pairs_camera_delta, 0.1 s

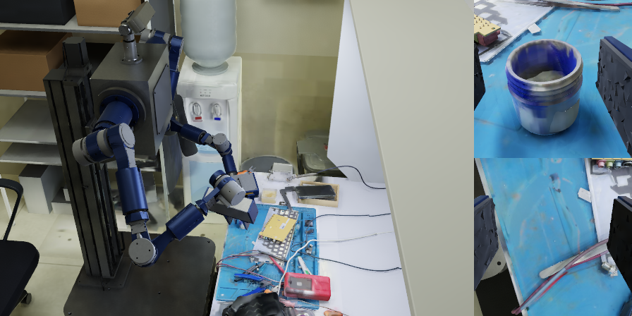R 6 208 1760, 19 49 85, 91 24 -34, 52. L 25 209 1916, 23 77 -59, -97 14 -19, 54. Camera 1288, 0 -83 -56

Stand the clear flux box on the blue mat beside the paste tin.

R: position x=+0 y=+0 z=+0 grip=+1 | L: position x=+7 y=-34 z=-1 rotation rx=+3.8 ry=+1.2 rz=+1.0 grip=+25
